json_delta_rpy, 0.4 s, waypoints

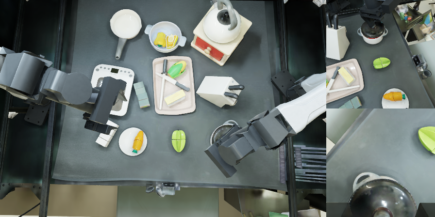R -171 -197 97, -18 22 -96, 78 63 0, 23. L -103 144 260, -22 -71 -67, -95 30 0, 74. Camera -208 27 896, 18 0 -98, -1 -100 0

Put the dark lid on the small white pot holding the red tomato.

{"right": {"position": {"x": 0.7, "y": -1.1, "z": -7.6}, "rotation": {"roll": -1.2, "pitch": -0.9, "yaw": 0.0}, "grip": 0.00}, "left": {"position": {"x": 0.0, "y": 0.1, "z": -0.2}}}
